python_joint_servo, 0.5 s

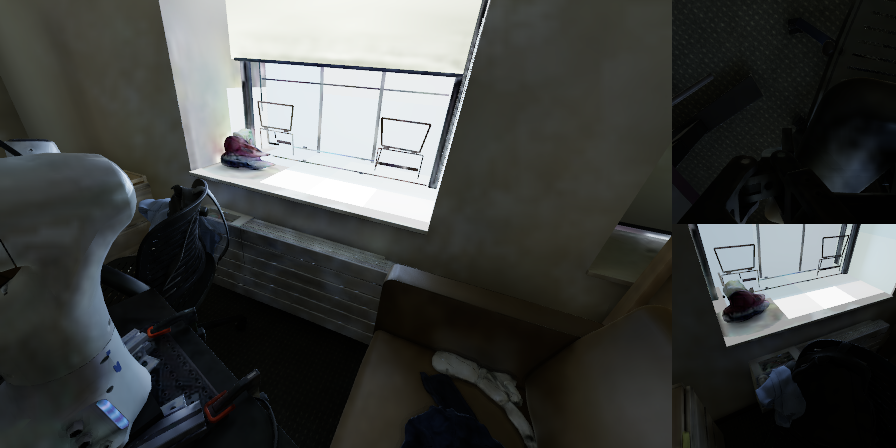R joints 94 24 -11 -141 20 164 98, 73 458 -20, -4 -1 -100, 56 83 -3, 55. Camera 26 -420 498, 70 52 -48, 63 -78 7
arm.servo_j([1.636, 0.419, -0.184, -2.464, 0.348, 2.854, 1.706])
arm.gripper.move(0.055)

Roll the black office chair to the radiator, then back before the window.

arm.servo_j([1.359, 0.392, -0.106, -2.589, 0.167, 2.988, 1.072])
arm.gripper.move(0.016)
